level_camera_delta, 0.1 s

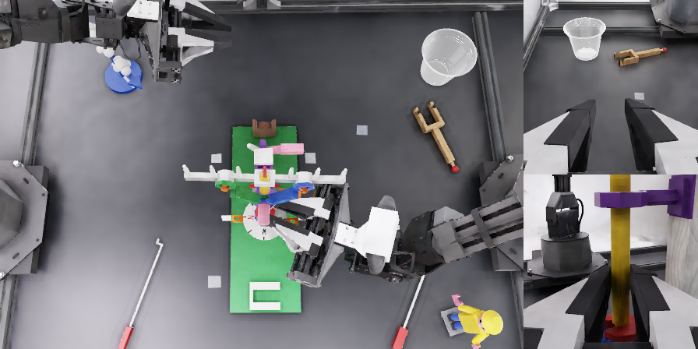R 0 629 138, -92 -26 30, 31 1 95, 12. L -64 589 385, 98 21 1, 2 -1 -100, 21. Camera 800, -1 96 29, 100 1 0

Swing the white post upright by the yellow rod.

R500501501500493499488 L500500500500500500501
